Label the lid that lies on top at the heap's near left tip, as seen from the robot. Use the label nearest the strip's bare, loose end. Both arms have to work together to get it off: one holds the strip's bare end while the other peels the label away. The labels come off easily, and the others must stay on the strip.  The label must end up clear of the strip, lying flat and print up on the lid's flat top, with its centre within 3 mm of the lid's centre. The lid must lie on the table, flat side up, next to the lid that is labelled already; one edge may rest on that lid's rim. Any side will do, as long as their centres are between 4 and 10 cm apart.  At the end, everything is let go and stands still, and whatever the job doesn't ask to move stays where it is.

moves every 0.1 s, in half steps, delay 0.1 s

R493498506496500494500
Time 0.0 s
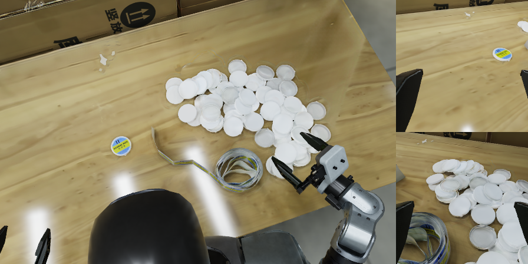C571 R552648290439528574578505562082e562648218 L419649247507524597600496493082e454659193

R485494509491500485500
R463488521477498467500
R446482532467498454500
R417494548454496438495
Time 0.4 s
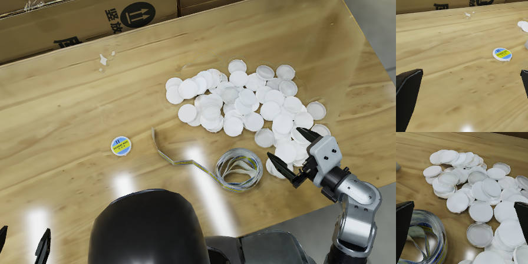C571 R546644295444546569577496564082e568640228 L419649247507524597600496493082e454659193

R401514556444498427495
R394562552436494424494
R391596548434494436495
R402620559446500452494e386442654
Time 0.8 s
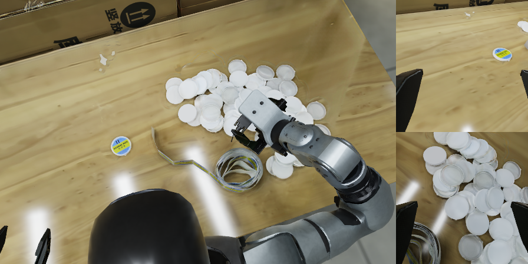C571 R524643308461575553564481575074e569621262 L419649247507524597600496493082e454659193

R408654566453494452500e362510640
R434664559469488455500
R465644559486492470500
R472594558502492490500
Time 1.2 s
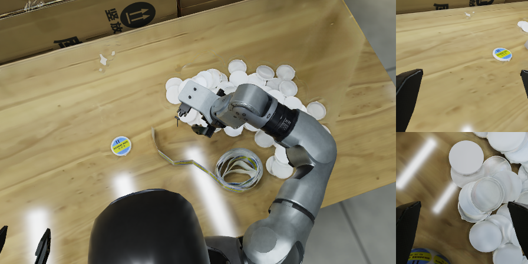C571 R507669316474592529554489583071e551620280 L419649247507524597600496493082e454659193

R465564553507490499500
R474534543510494502500
R480516533509496504500
R490498524507498503500
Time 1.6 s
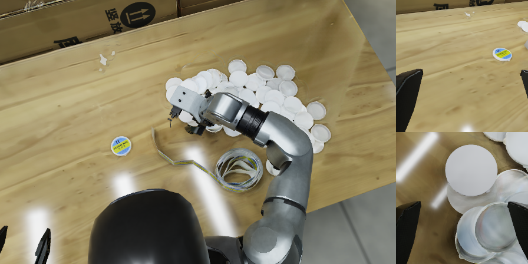C571 R502681321473592529550488586071e545625282 L419649247507524597600496493082e454659193

R493492517
R495488513
R495484513
R495484513
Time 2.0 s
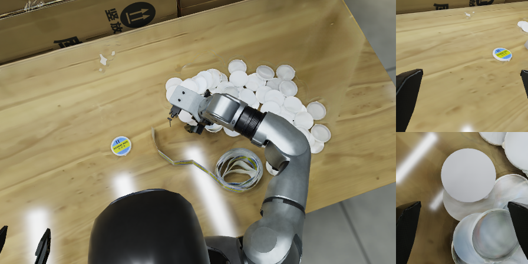C571 R502682321473592529549488586071e544625282 L419649247507524597600496493082e454659193

R495484513
R495486511
R495490507
R498494506
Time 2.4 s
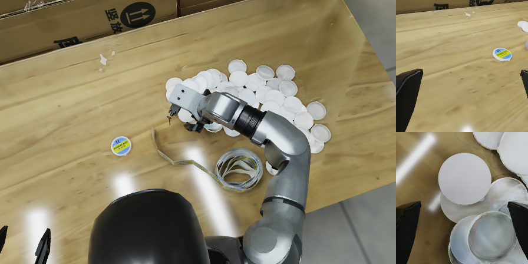C571 R501680322472591530549487586071e544625283 L419649247507524597600496493082e454659193

R498496504
R499496502
R497498501
hold
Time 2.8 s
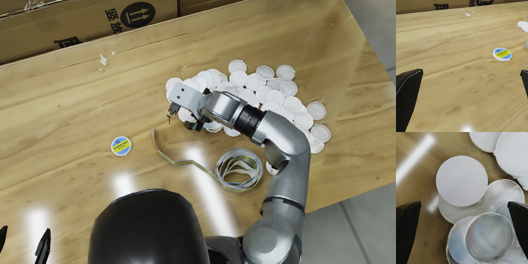C571 R501680323472591531549486586071e544625283 L419649247507524597600496493082e454659193

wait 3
R494510504
R490520509
R485536515
R485548522503500497500
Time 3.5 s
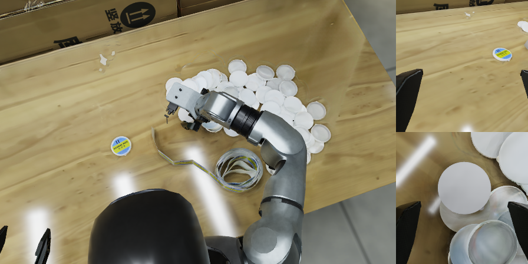C571 R499682324471591530549487586071e541626283 L419649247507524597600496493082e454659193

R490542520
R499532517
R505518509502502496495
R506512500499500497495
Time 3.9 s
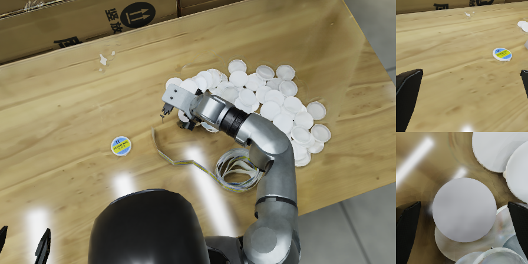C571 R496688327471590532549486586069e537629283 L419649247507524597600496493082e454659193

R505508498499500497494
R505506498499500497494
R507506499499500497494
R505506498499500497494
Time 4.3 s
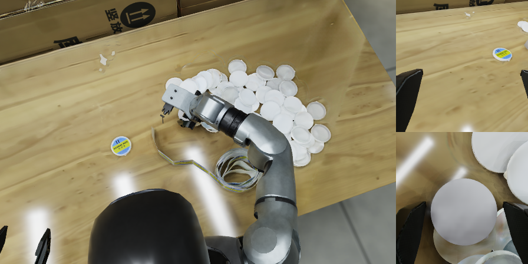C571 R496688327472590532549485586061e537629283 L419649247507524597600496493082e454659193

R505504498499500497494
R504504500501500498494
R501502498500500500494
R501500498500500500494
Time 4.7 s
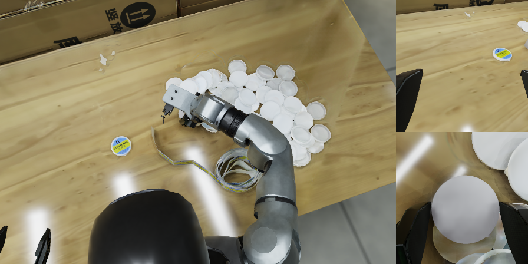C571 R497688326472591532549485586054e537629283 L419649247507524597600496493082e454659193

R501502498500500500495
R500502500500500500495
R500502500500500500507
hold
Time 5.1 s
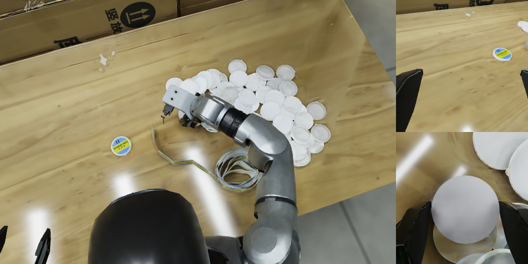C571 R497688326472591532549485586054e537629283 L419649247507524597600495493082e454659193

hold
hold
R502488501
R502476501
R501442503498498506500
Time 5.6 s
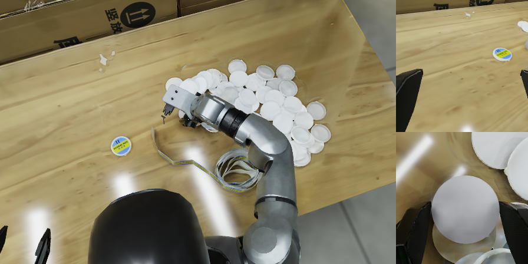C571 R498688327474591532549484586054e538627283 L419649247507524597600495493082e454659193

R498414506499498513500
R493394501499496517500
R484392491499494519500
R446422454498492521500
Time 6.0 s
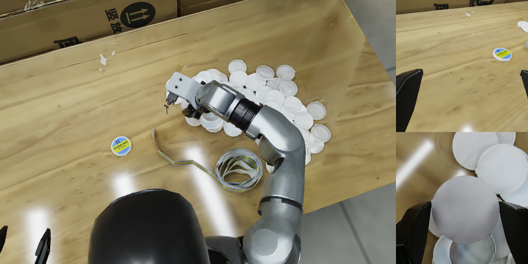C571 R499672328467589532549487586054e541623284 L419649247507524597600495493082e454659193

R412458420496494520500
R389486398497494518500
R388496393499496517500
R388500393499496517500e437574485
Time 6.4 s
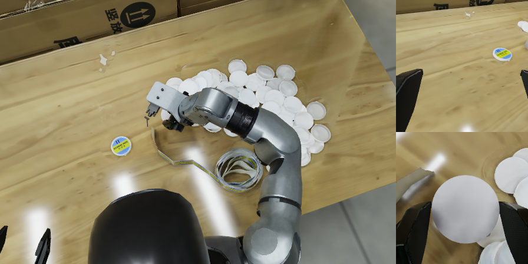C571 R482670312458586530547493588054e537627283 L419649247507524597600495493082e454659193

R389500396501496518500
R398512406502498516500
R408528414503498514500
R420550426502498512500
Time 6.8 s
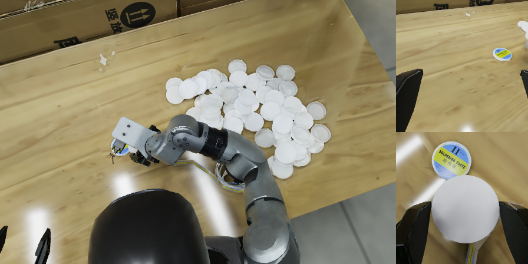C571 R463674294449582527545498589054e526639278 L419649247507524597600495493082e454659193

R432566439502498510500
R453570461504500506500
R464566472504498506500
R477546482
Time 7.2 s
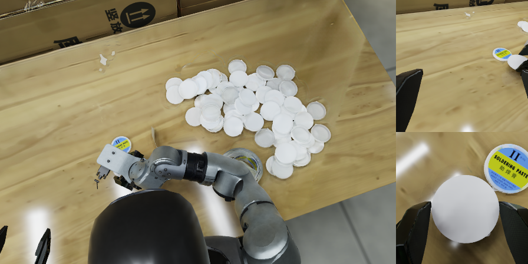C571 R454686286447580529546498589054e521646272 L419649247507524597600495493082e454659193

R487532490
R492514492
R493504491
R496502488
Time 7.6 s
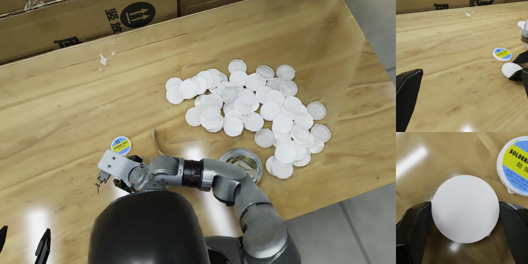C571 R453690286446579530546498589054e521647271 L419649247507524597600495493082e454659193

R498502488
R498502488
R496502488
R498502490
R499502493
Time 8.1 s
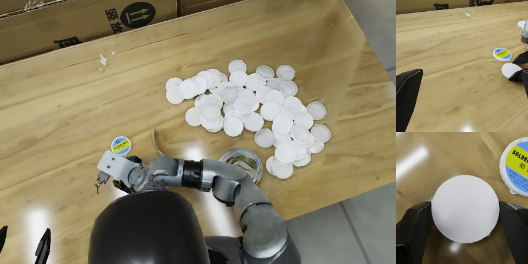C571 R453690285445578530545498589054e520647271 L419649247507524597600495493082e454659193

R500502496
R500502496
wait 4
R502502501501500498514
R502502501501500498512
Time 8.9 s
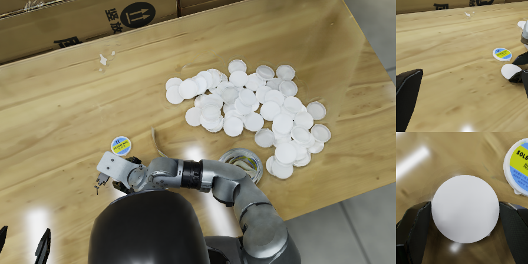C571 R452690284445578529545498589058e520648271 L419649247507524597600495493082e454659193

R502502501501502498507
hold
hold
hold
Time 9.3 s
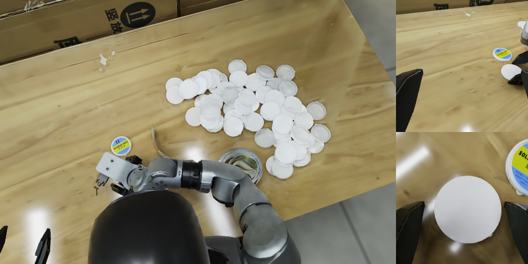C571 R452690284445578529545498589065e520648270 L419649247507524597600495493082e454659193

R501488503
R501476503
R502440505497502501500
R500406506498504504500
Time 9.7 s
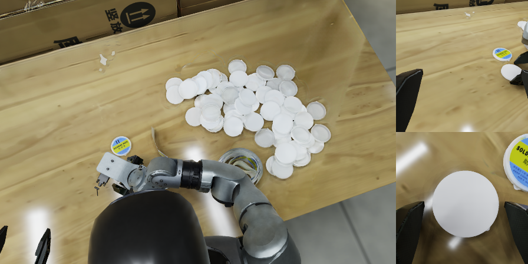C571 R454688284449581529545497589065e519647271 L419649247507524597600495493082e454659193

R517398533494532504495
R542414556489558500495
R559444576486578498494
R571472586483588495494
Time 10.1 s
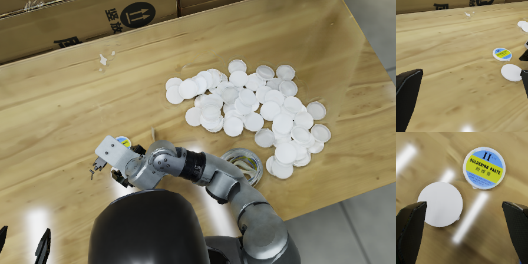C571 R461675292460583539568498573060e518646271 L419649247507524597600495493082e454659193

R570486583483586495494e490504494
R564490576484580496494e491494501
R554490563488566497494
R547490558493556497494
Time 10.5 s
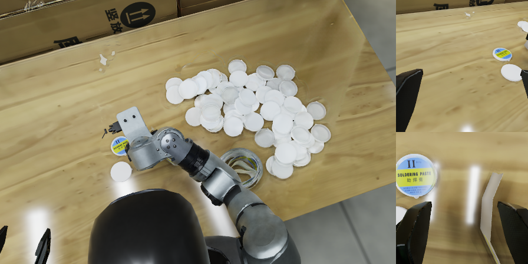C571 R473674305485588545594499534051e517645272 L419649247507524597600495493082e454659193

R523490533496538500494
R508492516495524502494
R502490512499512502494
R497488507501506503494
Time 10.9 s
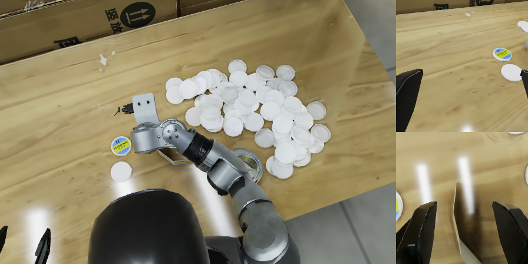C571 R477675309495590543599497517043e520642275 L419649247507524597600495493082e454659193

R494488504503502503494
R493486506503502503494
R491486505503500503494
R493486506503502503494
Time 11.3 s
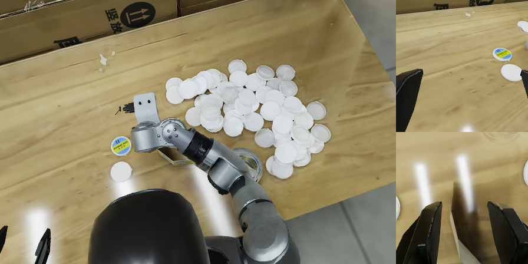C571 R477674310495590544599497516034e520642275 L419649247507524597600495493082e454659193

R495490502503502503494
R497492501501500503494
R497494501501500503495
hold
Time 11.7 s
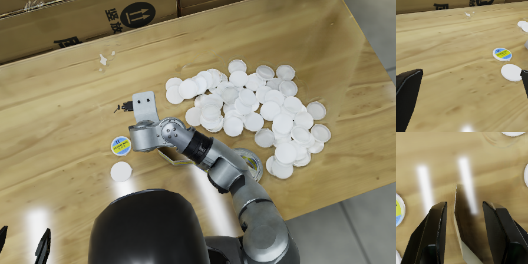C571 R476673310494589544599499516026e520641276 L419649247507524597600495493082e454659193

hold
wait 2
R495510502498500499500 L507502509494504498500
R491520505494500498500 L515506521489508495500
R488540508488502497500 L537514548475520492500
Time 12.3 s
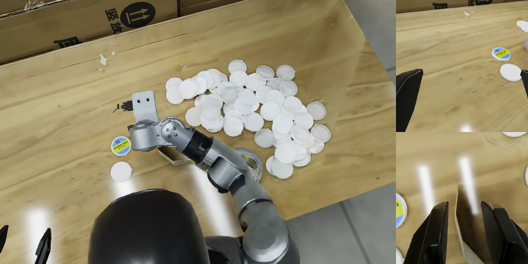C571 R475674310494590543599499516026e519641276 L420649249510526596599494491082e450658194

R488554508484502496500e468494493 L553522570462528488500e425468504
R493550506486502496495e470496490 L582536590449538481495e398462538
R501538507491502496495 L608548599443544474495
R505518509497500497494 L626564587447544472494
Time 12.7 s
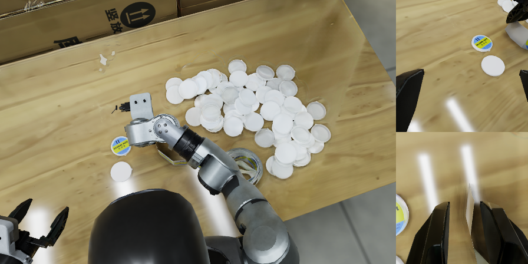C571 R473682311495593536599500515022e515639275 L432652265532547582595483472078e438654199

R501508503499500497494 L636580569449540470494
R498502499498498499494 L641592545469532470494
R498500499500500500494 L650590530488526471494
R500502500500500500494 L632578526515510474494
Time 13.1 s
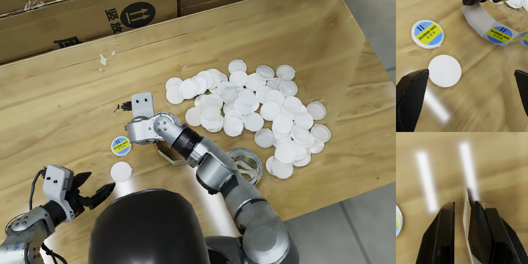C571 R474683311496594535599499515013e514639275 L456667276557553563582460460069e436656211

R500502500500500500495 L613566530532498481494e582534439
R501502498500500500495e492508492 L582550538539490484494
R501502498500500500495e493508491 L567532547543488485494
R504500502501500498495 L544518540534492490494
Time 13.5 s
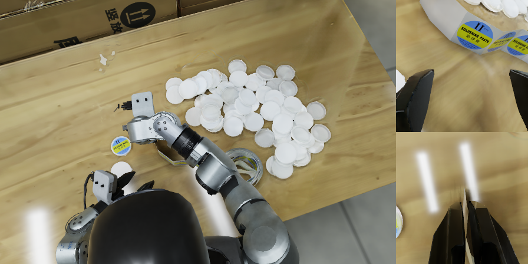C571 R473683311495594535599500515002e514639275 L472678281559534574579456457061e449662204

L531512526525496493494
L516502513514500497500
L510498506507500499500
R500500500500500500507 L508494501
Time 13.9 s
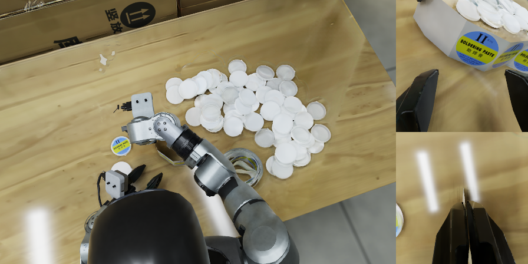C571 R473683311496594535599499515002e513640274 L475681284557525578579459455055e454664203

L508494501
L507492503
L507492503
L506492502
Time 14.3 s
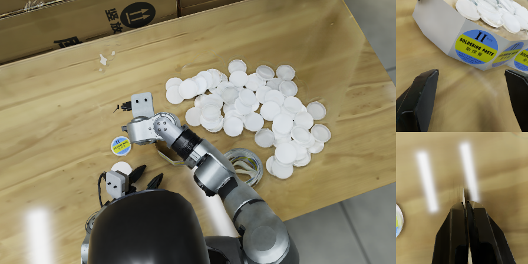C571 R473683311495594535599499515002e513640274 L475681284557525578579459455055e454664203

L503494503
L501496503
hold
hold
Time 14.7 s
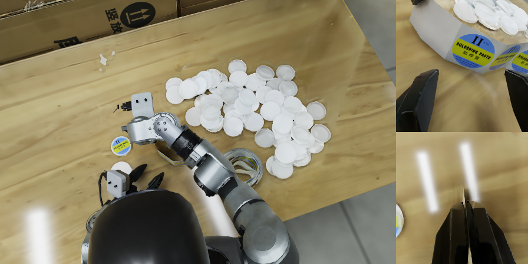C571 R473683311495594535599499515002e513640274 L476680284558524578579459454055e455664204

hold
L506504507
L512506514
L522512526
L529516534
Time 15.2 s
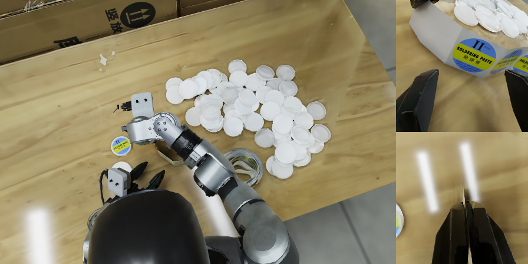C571 R473683311495594535599499515002e513640274 L477680286557524578579460454055e455664206

L528514531
L523512523
L515508515
L512506514
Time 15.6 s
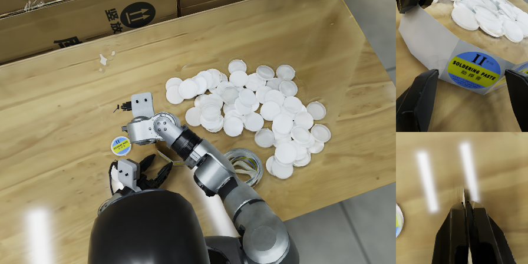C571 R473683311495594535599499515002e513640274 L481681292557524578579460454055e457666210

L506506507
L504506502
L502504501498502499495
L502504501498502499495
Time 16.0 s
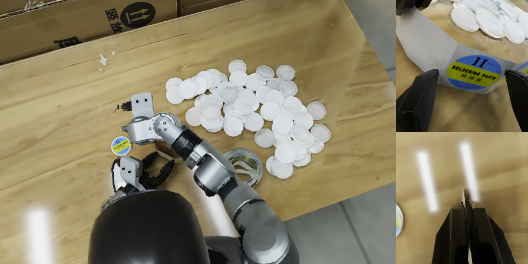C571 R473683311496594535599499515002e513640274 L482682292557524578579460455053e458666211

L500502500500502500494
L503500499500502500494
L503500499500502500494
L500500500500500500494
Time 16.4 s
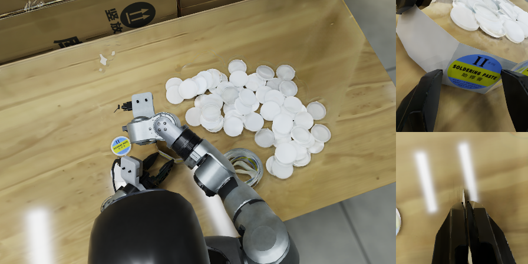C571 R474683312496593535599498515002e513640274 L482682292558524578579459454047e458666211

L500500500500500500495
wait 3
L499500502500500500507
L500500500
hold
hold
L494500493
L489500485
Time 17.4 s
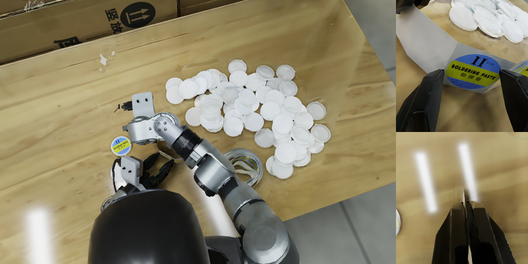C571 R474683311496594535599498515002e513640274 L482682292558524578579459454046e457666211

L483496469498504506500
L478490459495508511500
R503498503 L481486462496510514500
L487482473499508513500
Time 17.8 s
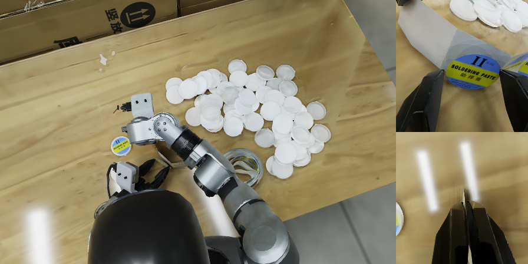C571 R473683311495594534599499515002e513640274 L479681286559530575579463452046e454665208

L493488486499504508500
L497494492
L497498497
L497500497
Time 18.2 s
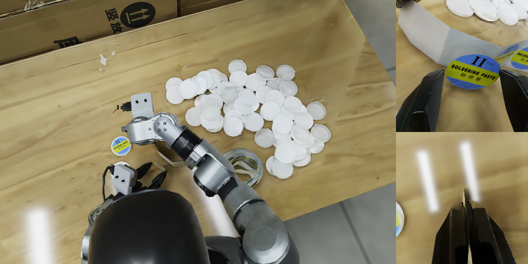C571 R473683311495594535599499515002e513640274 L479680285560532574580466450046e452664206

L497500497
L496500498
hold
hold
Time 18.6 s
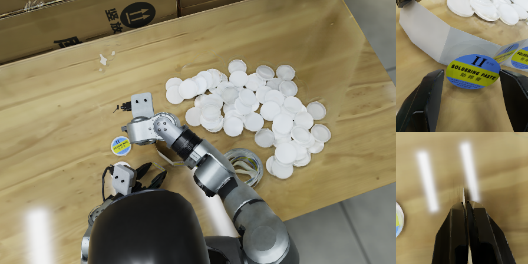C571 R473683311495594535599499515002e513640274 L478680285559532574580466451046e452664206

hold
hold
R500502500500500500516 L496498498498504506500
R500502500500500500516 L493498497495508511500
R500502500500500500510 L483494495489520528500
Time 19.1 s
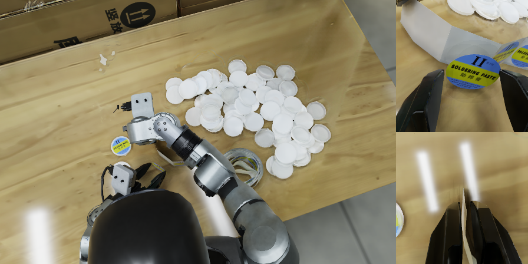C571 R473683311495594535599499515016e513640274 L477679285560535572580468449046e449663209

L474492494483528541500
R500488500503500499500 L463492491476536557500
R501474498506500500500 L458496487471542566500
R513446505520498504507 L455502484466546572500
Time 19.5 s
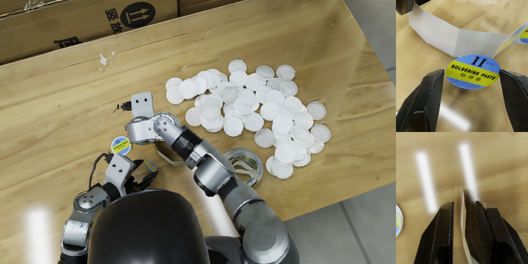C571 R474681312497593537599498514017e515641274 L472676285558561554574489434046e437657221

R525424508532498507507 L454508481464544576500
R558432528546498508513 L453516483462544575500
R580452537554496511510 L450522486462542577500
R576470536548494509511 L446524489463542578500
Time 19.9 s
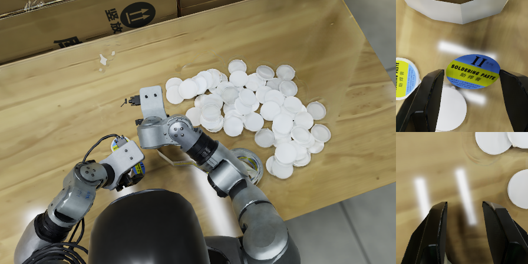C571 R485672317495582558599498512032e524645273 L466675284534590526551505414046e429640241

R560470533544494508507 L445526492465542581500
R536478523530494506506e543518481 L442526498469538576500
R528486516520498504500 L447524502474536569500
R513490510511500505500 L454518507481528557500
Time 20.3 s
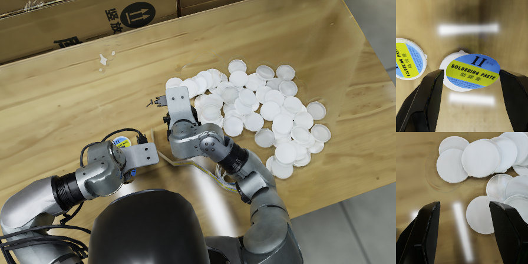C571 R494669321490568573599498515040e535649270 L460678282495600502522503402046e433625255

R508494506 L462512513487522547500
R503498503 L472504516495514533500
R504502502 L479498519500508522500
R506502502 L485492520504504510500
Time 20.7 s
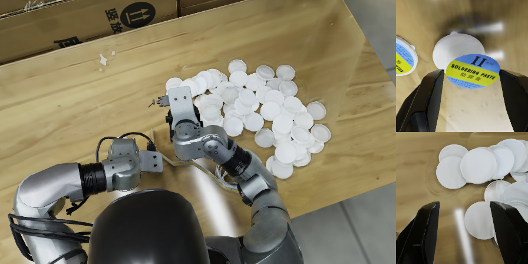C571 R494668322489566574599499515041e536650269 L455682281473596495509497400046e439621261

R506502502 L493490521507500505500
L497488523508500501500
L497486523510498502500
L497486523510500502500
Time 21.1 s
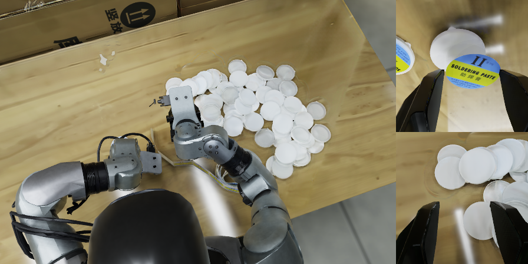C571 R495668322490566574599499515041e536650269 L455681282472596495508497400046e440620261

L499490517508498501500
L500494511
L501496507
L501498503
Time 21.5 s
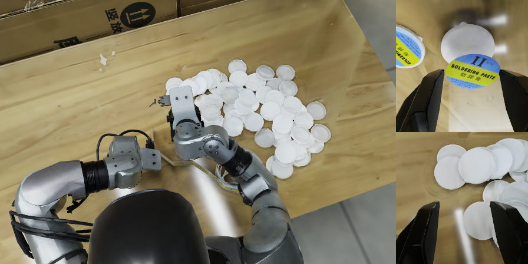C571 R495668322490566574599499514041e536650269 L455680283471596497509499400046e440620261

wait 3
L501512503
L500524504
L500534504
L499534502
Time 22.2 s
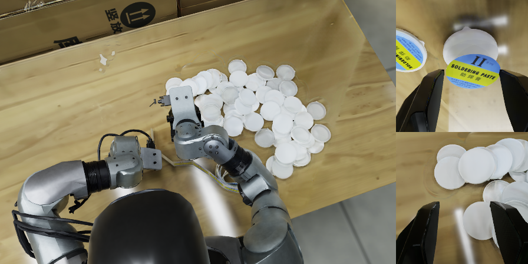C571 R495668322490566574599499514041e536650269 L455683284471596497509500400046e441622261

L499528502
L498522499
L498514499
L499508497
